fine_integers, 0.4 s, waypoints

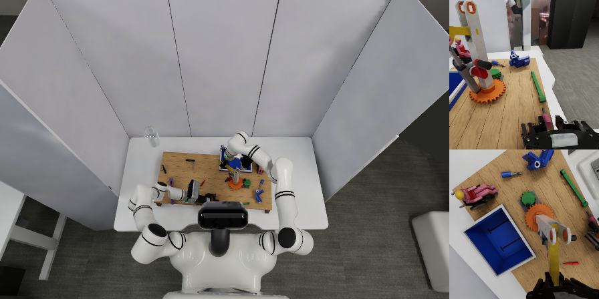R 446 -12 257, 14 18 -97, -83 56 -1, 13. L 279 29 109, -4 -84 -54, -100 5 0, 25. Camera -162 13 1510, 48 -2 -87, -1 -100 2
44601,-1237,25715,-13791,25850,1429,1343,27923,2885,10898,15684,-16513,8586,2451

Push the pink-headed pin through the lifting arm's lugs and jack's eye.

44616,-1256,25714,-13788,25848,1408,0,28112,2210,10577,15762,-16479,8641,1498
